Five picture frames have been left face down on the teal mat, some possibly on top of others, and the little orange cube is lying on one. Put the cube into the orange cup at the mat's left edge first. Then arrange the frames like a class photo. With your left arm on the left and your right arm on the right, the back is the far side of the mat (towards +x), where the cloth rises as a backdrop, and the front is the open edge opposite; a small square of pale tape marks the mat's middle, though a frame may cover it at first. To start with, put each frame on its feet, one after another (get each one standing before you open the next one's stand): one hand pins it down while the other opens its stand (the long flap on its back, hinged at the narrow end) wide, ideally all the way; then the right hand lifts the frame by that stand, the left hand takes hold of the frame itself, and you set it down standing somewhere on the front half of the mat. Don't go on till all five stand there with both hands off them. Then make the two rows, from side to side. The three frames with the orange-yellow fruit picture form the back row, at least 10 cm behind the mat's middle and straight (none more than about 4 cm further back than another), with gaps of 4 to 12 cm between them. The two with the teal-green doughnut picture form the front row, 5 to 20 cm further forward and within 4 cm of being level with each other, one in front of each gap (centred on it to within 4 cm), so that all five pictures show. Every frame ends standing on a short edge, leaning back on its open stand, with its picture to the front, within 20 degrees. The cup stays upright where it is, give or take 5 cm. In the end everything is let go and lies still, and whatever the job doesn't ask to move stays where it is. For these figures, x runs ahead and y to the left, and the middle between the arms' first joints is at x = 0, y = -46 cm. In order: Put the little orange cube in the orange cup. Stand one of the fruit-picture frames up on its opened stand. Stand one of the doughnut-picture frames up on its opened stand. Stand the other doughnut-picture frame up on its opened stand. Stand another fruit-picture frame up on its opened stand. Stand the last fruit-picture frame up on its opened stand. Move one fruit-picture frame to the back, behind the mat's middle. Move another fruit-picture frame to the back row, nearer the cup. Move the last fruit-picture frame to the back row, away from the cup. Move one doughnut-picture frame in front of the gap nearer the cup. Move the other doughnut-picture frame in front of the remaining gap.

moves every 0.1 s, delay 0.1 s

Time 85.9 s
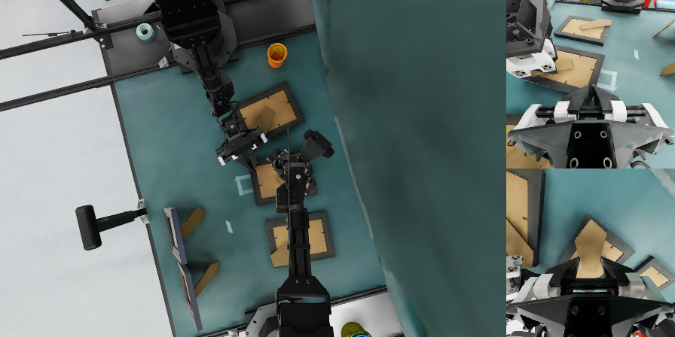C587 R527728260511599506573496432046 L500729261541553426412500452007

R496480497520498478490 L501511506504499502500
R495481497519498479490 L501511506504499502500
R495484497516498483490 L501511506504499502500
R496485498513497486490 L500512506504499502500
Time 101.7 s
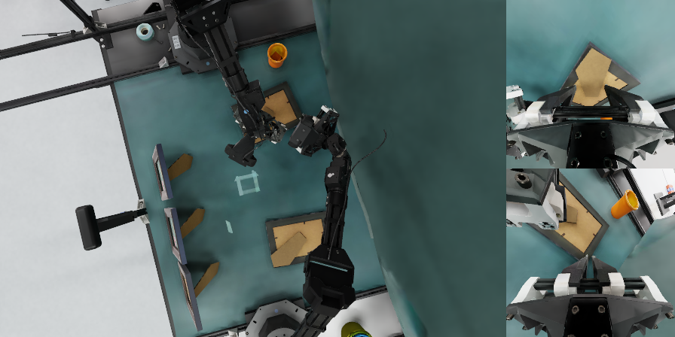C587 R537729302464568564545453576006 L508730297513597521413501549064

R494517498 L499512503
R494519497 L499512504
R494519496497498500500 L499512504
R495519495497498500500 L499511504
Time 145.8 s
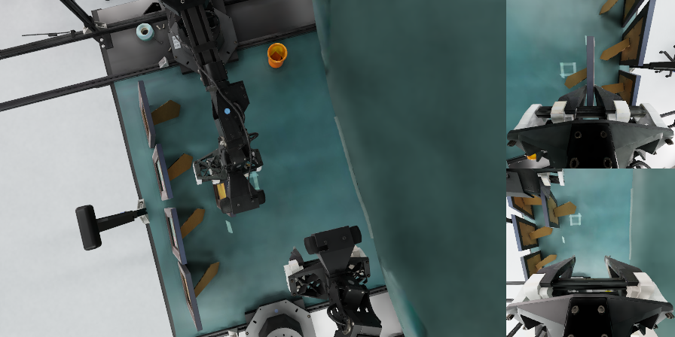C587 R531661214487594532597506523065 L482688253481591464407472478013

R501527459498498495500 L499520498494497504490
R502522475498500497500 L499519498497498503490
R502516489497500499500 L499511498498498503490
R502513497497501500500 L498508499
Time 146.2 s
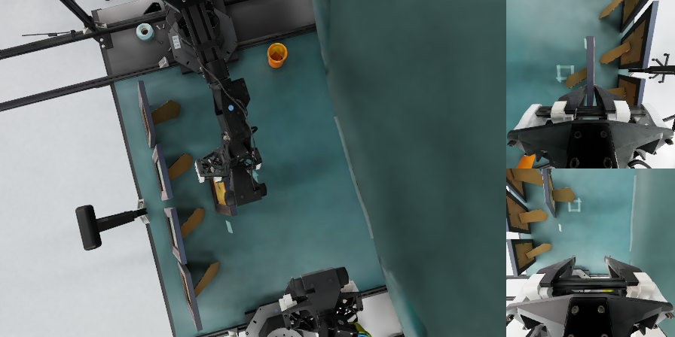C587 R530666200491594534596499526065 L481694253480588458408468477013

R503512500496501500500 L499508500
R503510501497502500500 L499507500
R503510501497501501500 L499507499
R503510501497501501500 L499507499
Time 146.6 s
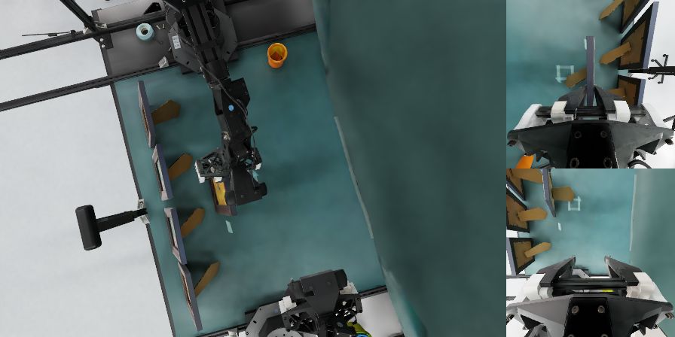C587 R530666199492594534596499527065 L481694252480588457408468477013

R502509502497501501500 L499507500
R501506501 L500506500
R500503500 L500505500
L500506501
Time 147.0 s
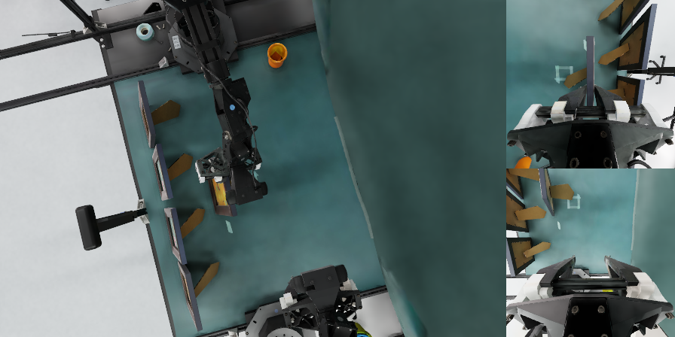C587 R531668200491594532597500526065 L481694252479587456409466477013

L500505501
L500504501
L500505502
L500505502
L499504501
L500504501
L501504501
L500505502
L500504501
L501504501
L500505502
R495502506502500501487 L500504501501501499540
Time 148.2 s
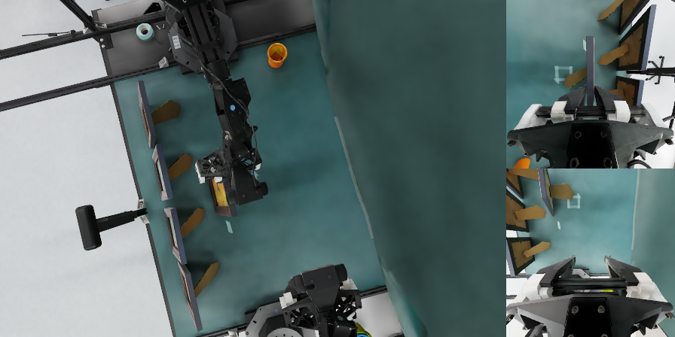C587 R531669200491595531597500526065 L481694252479587456409466476013

R490504511504499503487 L500503501501501499540
R479508519506497507492 L500498503500501500531
R470512524508496510500 L501491502499500500511
R464512527510496511500 L504476509
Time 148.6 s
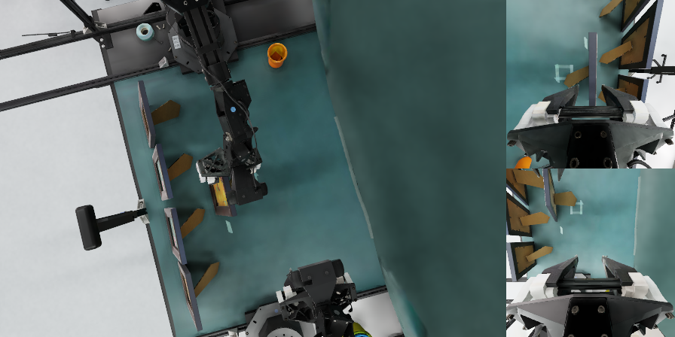C587 R527670204487592536596503527053 L481696253478588458409466476051

R462512527510497512500 L507461515
R461511526510498513500 L494451523499501501500
R461511526510500514500 L479450527501502502500
R460511524509502515500 L455461531503504503500
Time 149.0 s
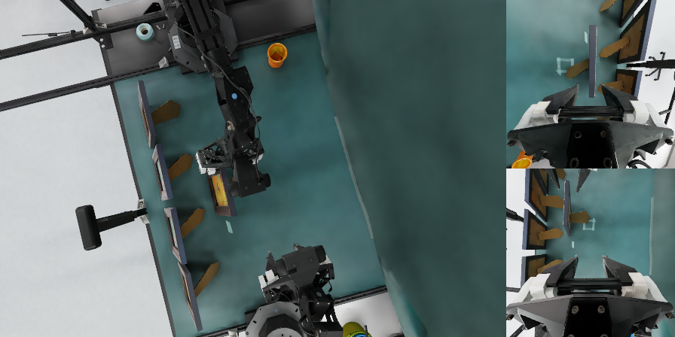C587 R515675214473584546594513531053 L481688260476589461410465475051

R459512523509503515500 L439473533506506504500
R460513521508505515500 L432484539508506505500
R460514521508507516500 L434489545509506505500
R468513515506507514500 L441492552510506504500
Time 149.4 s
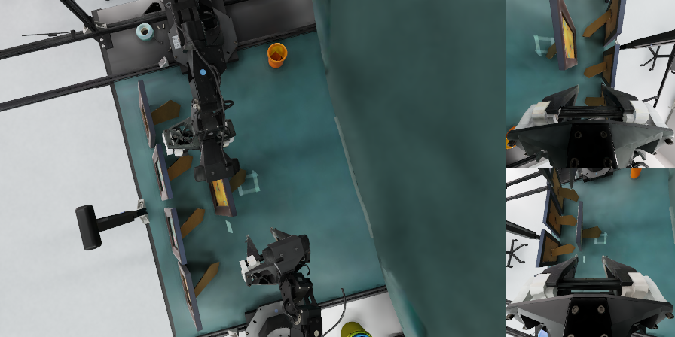C587 R502679222461573556592526529053 L462681272470591470411462476051

R476511511504507511500 L445494556511506503500
R487506505502504506500 L453496556511505501500
R493502502501502503500 L459497555510505500500
R496500500 L472499543508504500500
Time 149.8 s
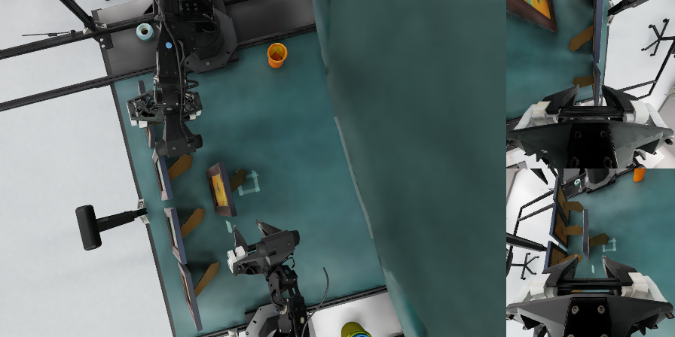C587 R495683226458566562590536524053 L443680290465592485411462476051

R497500499 L483499531505503500500
R497500498 L493499516503501500500
R497499499 L497499507
R497499499 L498499502
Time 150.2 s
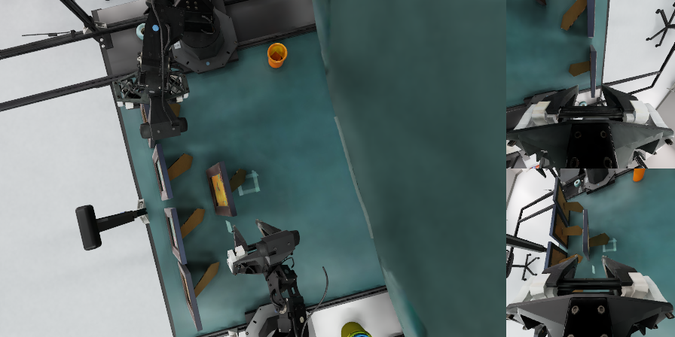C587 R495683226458566562590536523053 L437680299465593491410463477051

R498499499 L498498501
L498498501
L498498501
L499498501
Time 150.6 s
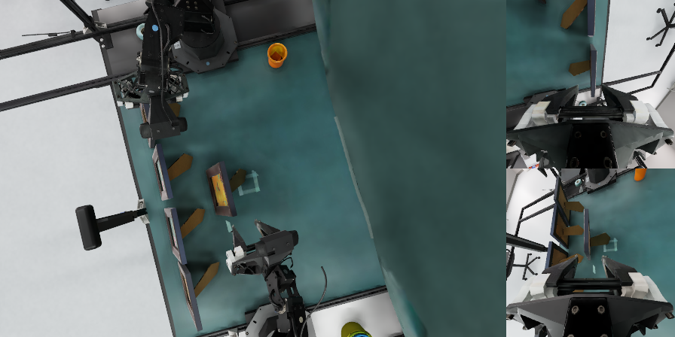C587 R494683226457566562590537523053 L437680300465593492410464476051

hold
hold
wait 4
R496502502
R492505504501500499500
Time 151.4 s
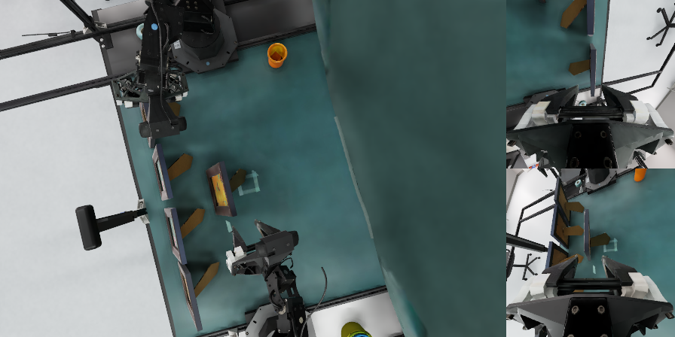C587 R494683226457565562590537523053 L437680300465593492410464476051

R484514510
R478523515500500499500
R478528519
R480527521
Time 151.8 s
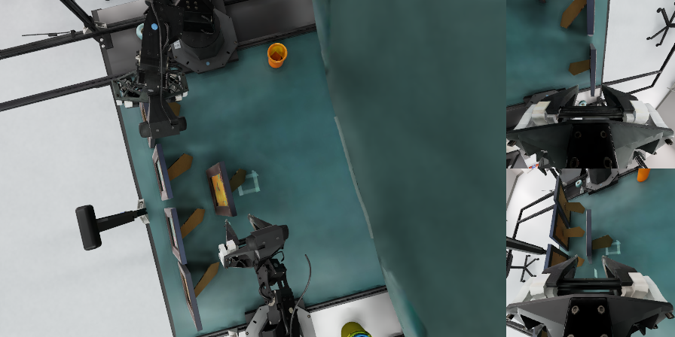C587 R489687229458565563590536523053 L437680300465593492410464476051

R486521518
R490512516
R494503512
R497499508
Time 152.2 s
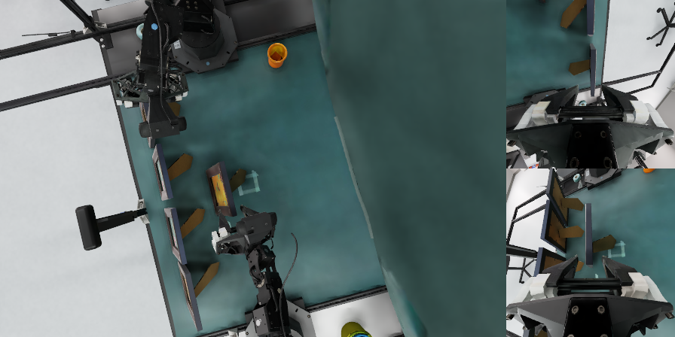C587 R485695234458566563591536522053 L437680300465593492410464476051

R497497505
R498496504
R497496504
R498496504
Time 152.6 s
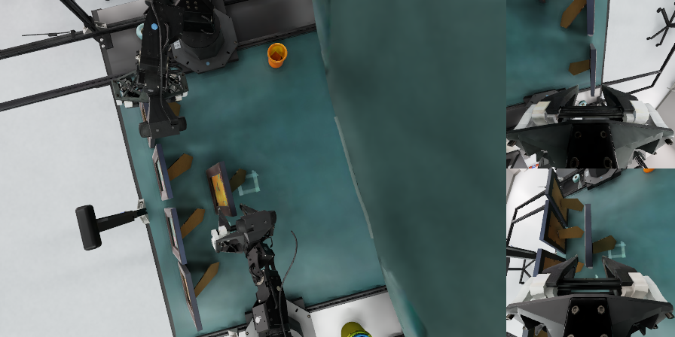C587 R484696235458566563591536522053 L437680300465593492410464477051

R498498503
R499499502
hold
hold
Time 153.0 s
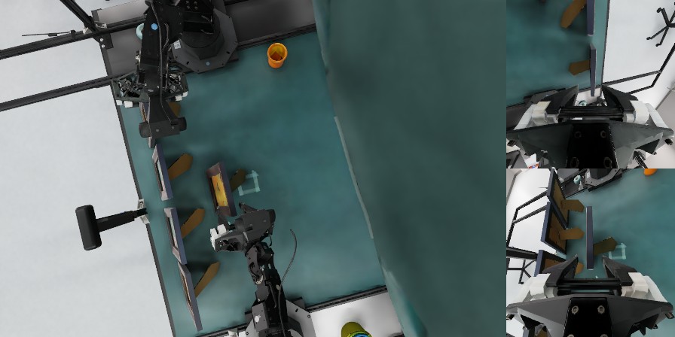C587 R484695235458565563591536523053 L437680300465593492410464477051

hold
hold
R500500499500500499460
R500500500500500499460
R500499500500501500461
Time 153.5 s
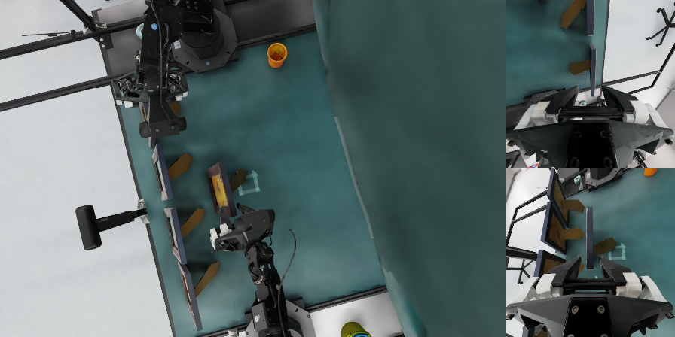C587 R484695235458566563591535523030 L437680300465593492410464477051

R500499500500501500480
R501500500500501500488
R501500500500500500488
R501500500500500500488
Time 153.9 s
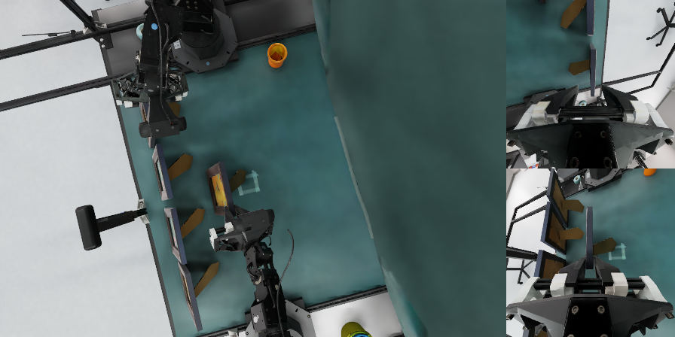C587 R484695235459566563591535523013 L437680300465593492410464477051

R501495500
R501490500
R510481503
R518473505
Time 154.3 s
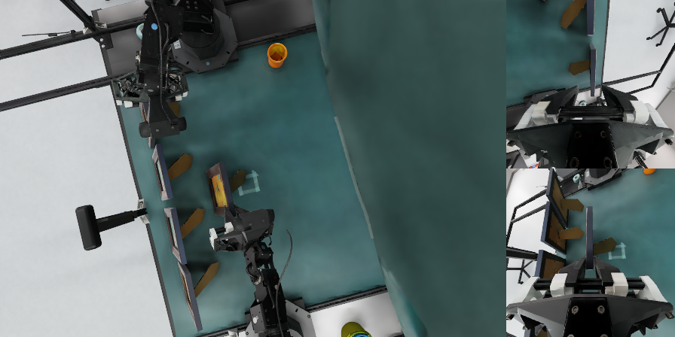C587 R484694235459567562591535523013 L437680300465593492410464477051

R541473513
R558478517
R570484520
R573488521502501501490
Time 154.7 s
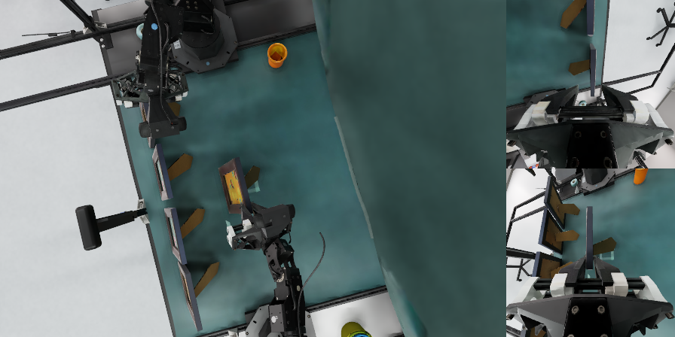C587 R498688239459567562591534524013 L437680300465593492410464477051

R573493521
R571494520500501501490
R566494519
R561495517
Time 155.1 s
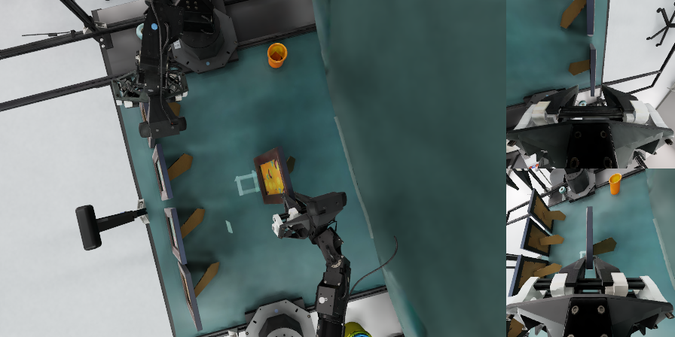C587 R523687246460567562591533524013 L437680300465593492410464477051

R545500513501500500490
R531503509
R515509506
R507512504
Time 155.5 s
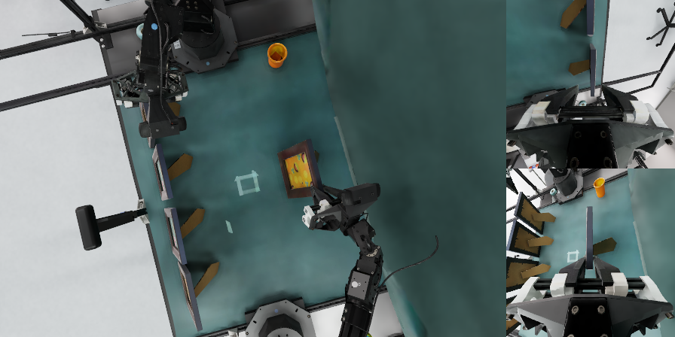C587 R539689249461568562592532523013 L437679300465593492410464477051

R503512503
R501513501
R500509499
R500505498
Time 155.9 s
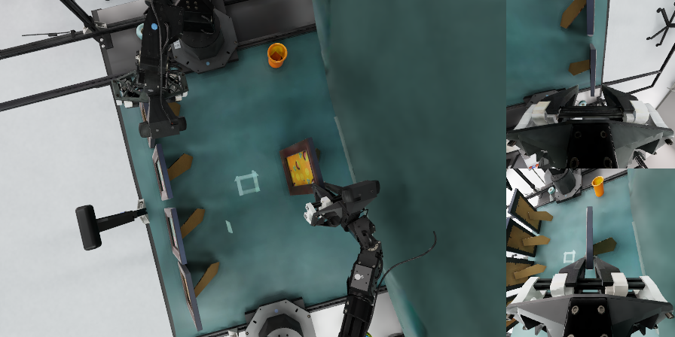C587 R540693251461567563592531525013 L437679300465593492410464477051

R500501497
R500501497
R499501497
hold
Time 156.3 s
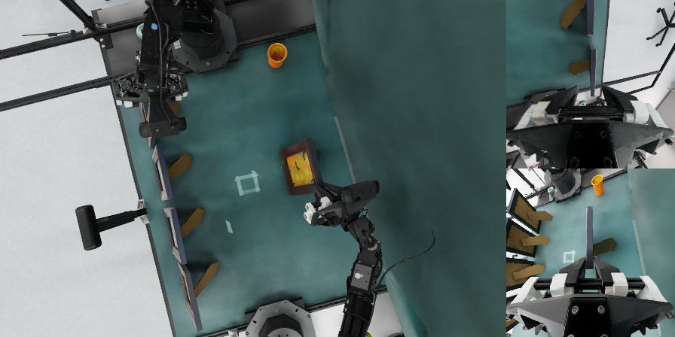C587 R540694251460567563592532524013 L437679300465593492410464477051

hold
hold
hold
hold
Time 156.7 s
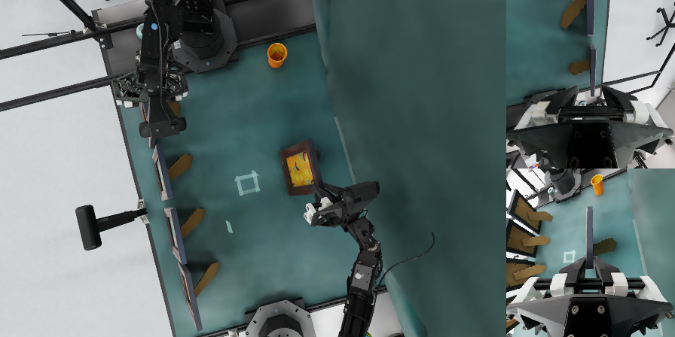C587 R540694251460567563592533523013 L437679300465593492410464477051

R500498499501499500540 L495507497
R500497500501500500540 L491514494499499500500
R503496496500500500532 L485529493
R504494493500500499512 L482543495
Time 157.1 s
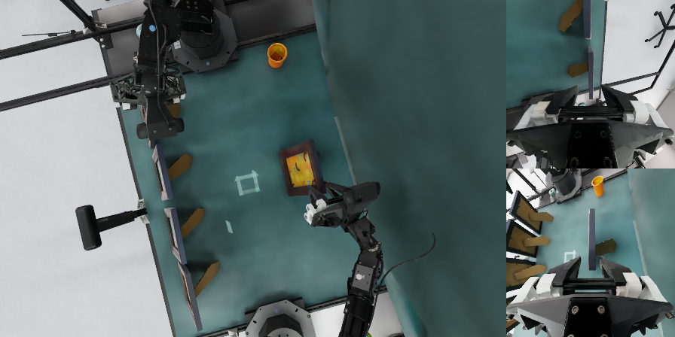C587 R540693250460566563591533524045 L435681298465593489410463477051

R511483482 L485542497
R517474473 L488536500
R517475473 L495522502
R514481478 L498513504
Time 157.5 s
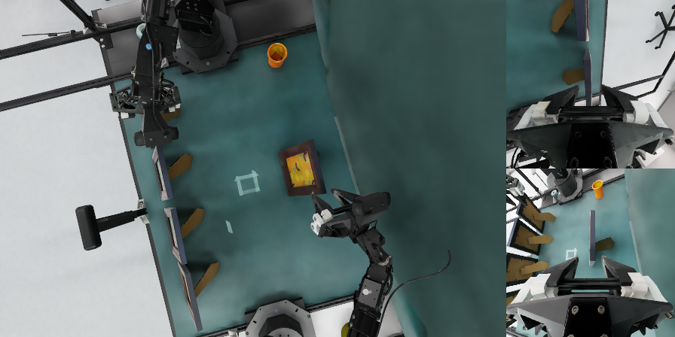C587 R544686244460566564592532524052 L430692296465593488410463477051

R507492488 L500509504
R502498495 L501508504
L500507505
L501505504
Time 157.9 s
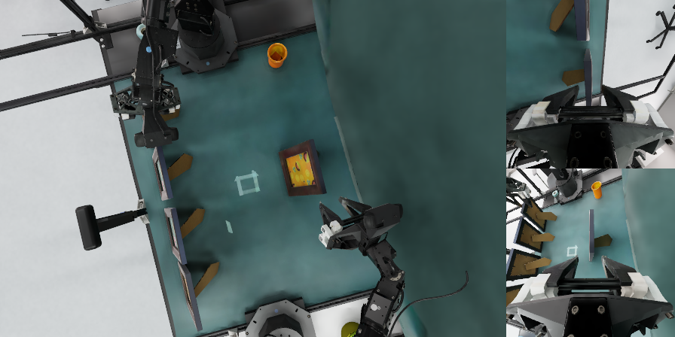C587 R546683240460566564592532524052 L429694296465593489410463477051

L501503502
hold
hold
hold
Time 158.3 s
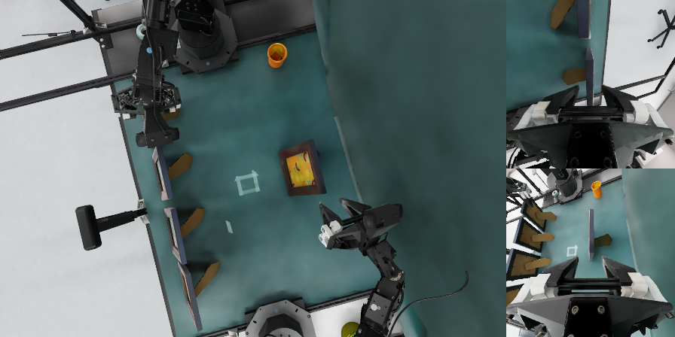C587 R547683240460566563592532524052 L429695297465593490410463476051

hold
L500500500500500501460
L500500501500500501460
L500500500500500500462
L501499499500500500481
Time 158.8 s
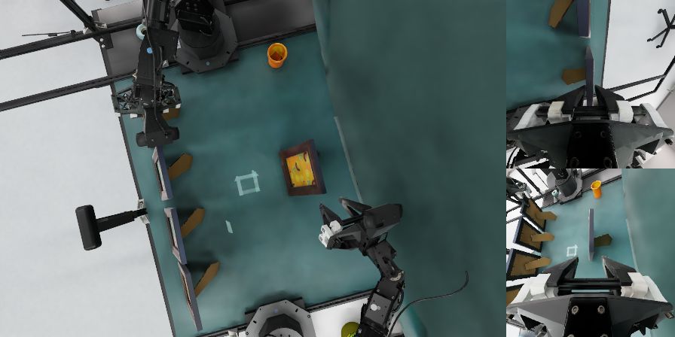C587 R547683240460567563592532524052 L429695297464593491410463476016

L501499500500500500488
L501499499500500500488
L500499499499500500488
R493499498498498502500 L500491499
R484497495497497502500 L500483499
R467496487494494503500 L514476505500500498490
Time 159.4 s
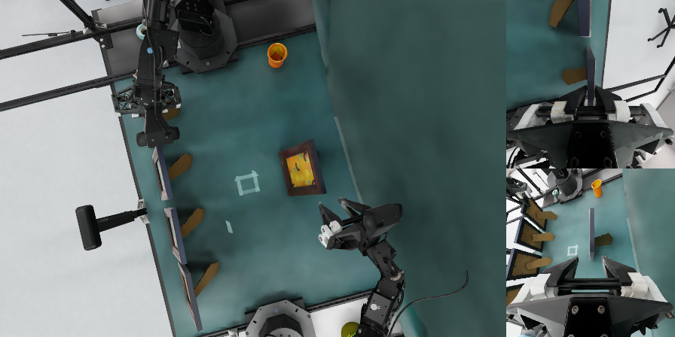C587 R546683240459567562591534524052 L430695298465593492410464476013

R453493480492491504500 L528470509498500497490
R444493471489489504500 L551477510498500495490
R443495466487489503500 L566486509498500494490
R445498462486490502500 L575492506499499495490
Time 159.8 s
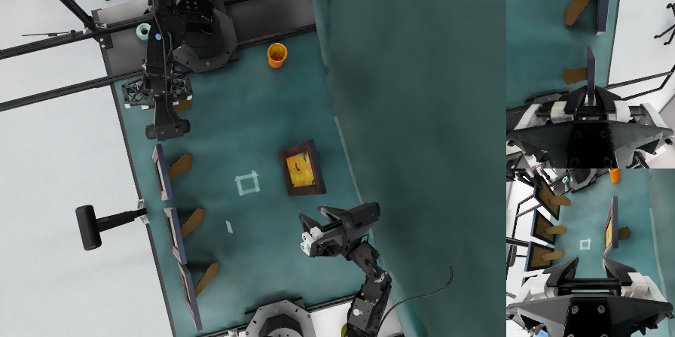C587 R531681233451571551587541528052 L442688302469595494408468477013

R447499460485490502500 L578494504500499497490
R449500458485490500500 L577494507
R450502457484491499500 L576495510500498501490
R451502456484491498500 L576496513499498503490
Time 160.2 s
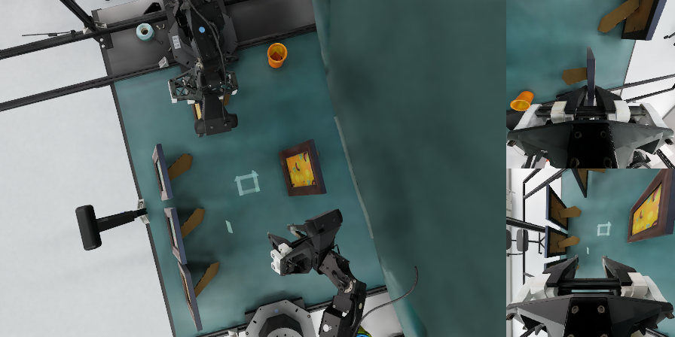C587 R512679221444577532583548528052 L469688305472596494407471478013

R452503457484492496500 L576496514498498503490
R453504456485492494500 L577497511499498502490
R454503456486493493500 L577497507
R454503455487493492500 L574497505499500501490
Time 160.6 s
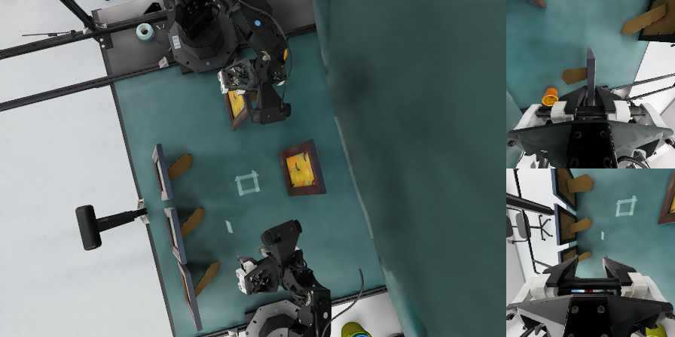C587 R495679207446583512583550525052 L496688310469595493408468476013

R455503455488494491500 L572497504
R457503453490495489500 L555500503
R460503452492495489500 L540504501
R467503455494495490500 L521509499
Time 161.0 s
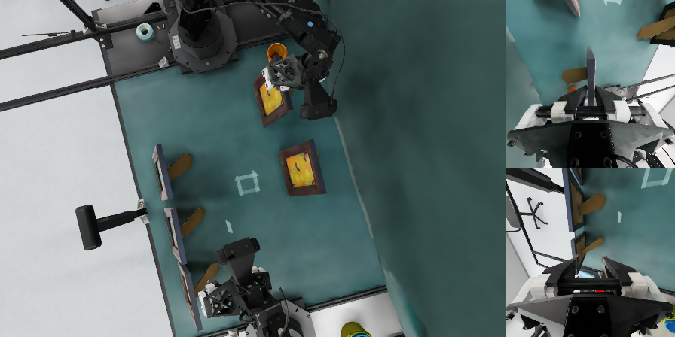C587 R479678191454589497586545522052 L518689313467594493409466476013

R473503458496496490500 L511513497
R485503472498498493500 L505513497
R492503483500498495500 L501514499
R500503494 L499509500
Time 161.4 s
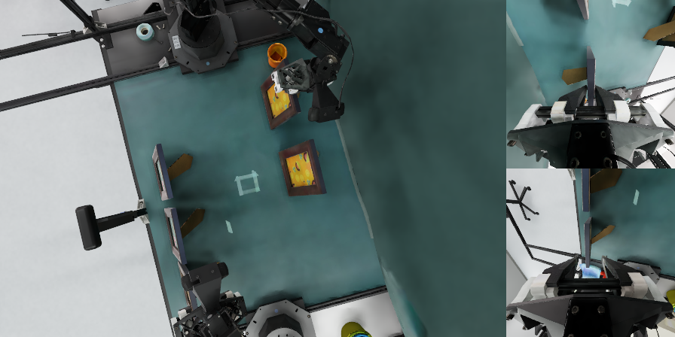C587 R469678178463592491589538523052 L523694312468594493409467477013

R501503497 L498505500
R502503499 L497504499
R502503499 L496503499
R502503500 L496503500
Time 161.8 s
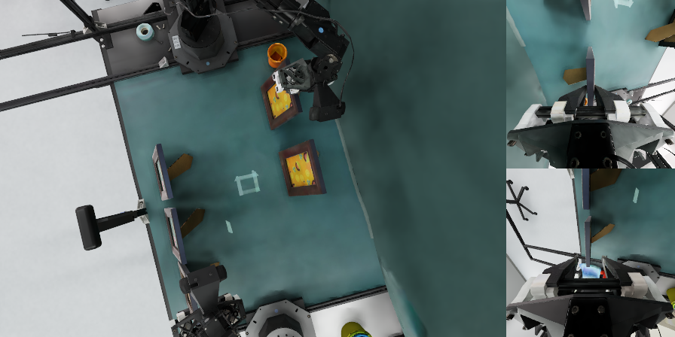C587 R469678178464593492590537523052 L524695312469595492408468476013

R502503500 L496503500
R501503499 L496503499
R501503499 L496503500
R500502499 L496503500
L496503500
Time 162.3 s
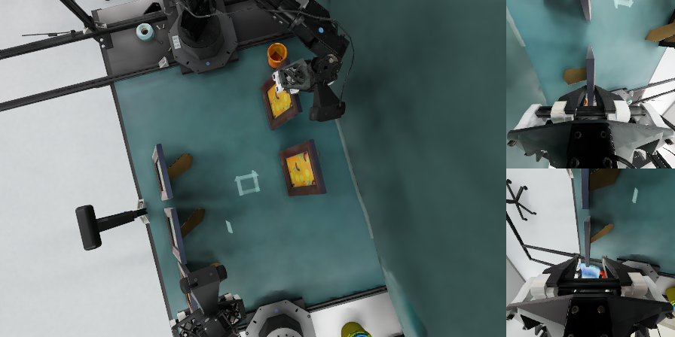C587 R469678177465593492590536524052 L524695312469595492408468476013

L496503500
L496503500
L496503500
R495507498 L496503500501500502540
R490514496 L496502499501500502540
R483527494499501500500 L498496500500500501531
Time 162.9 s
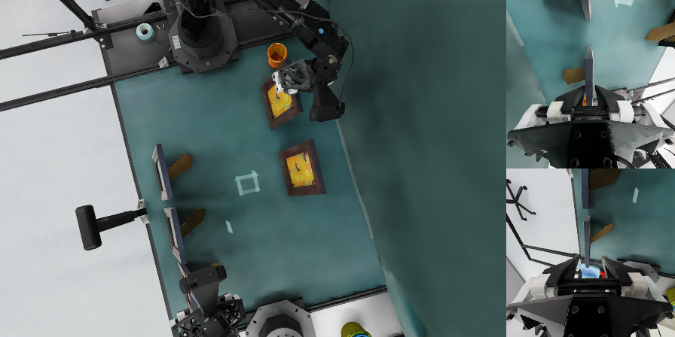C587 R468680177465593492590536524052 L523696313468594492409467476031

R478537493 L500490500500500500511
R481537494 L507473501
R485533496 L515456501
R492520498 L516456501
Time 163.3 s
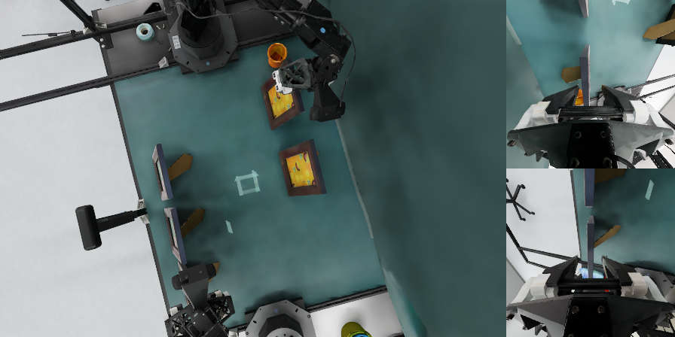C587 R462691175465593491590536523052 L524692313466594494409465477051

R497510499 L514463503
R499503500 L509478501
L506488500
L504493499
